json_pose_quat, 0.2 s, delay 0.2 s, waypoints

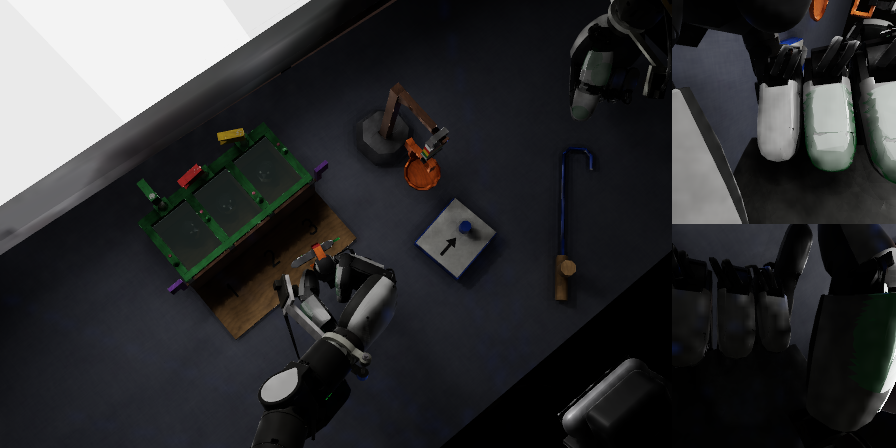R 382 -367 89, -15 94 -30, -12 28 95, 11, tips 30 92 68, 32 55 71, 19 75 5, 35 73 -7, 50 72 -24. L 435 63 79, 48 -7 -87, -15 -99 0, 30, tips 38 -106 66, 38 -50 69, 19 -76 8, 34 -74 -5, 46 -74 -24. Camera 274 178 1218, 17 -14 -97, -62 -78 0
{"right": {"position": [0.382, -0.367, 0.089], "rotation": [0.026, 0.096, -0.799, -0.593], "gripper": 0.011, "thumb": [0.030, 0.092, 0.068], "index": [0.032, 0.055, 0.071], "middle": [0.019, 0.075, 0.005], "ring": [0.035, 0.073, -0.007], "little": [0.050, 0.072, -0.024]}, "left": {"position": [0.435, 0.063, 0.079], "rotation": [0.019, 0.965, -0.073, 0.250], "gripper": 0.030, "thumb": [0.038, -0.106, 0.066], "index": [0.038, -0.050, 0.069], "middle": [0.019, -0.076, 0.008], "ring": [0.034, -0.074, -0.005], "little": [0.046, -0.074, -0.024]}}

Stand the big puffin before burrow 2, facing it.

{"right": {"position": [0.382, -0.368, 0.089], "rotation": [0.030, 0.095, -0.798, -0.595], "gripper": 0.016, "index": [0.032, 0.056, 0.071]}, "left": {"position": [0.477, 0.097, 0.084], "rotation": [0.002, 0.967, -0.008, 0.254], "gripper": 0.000}}
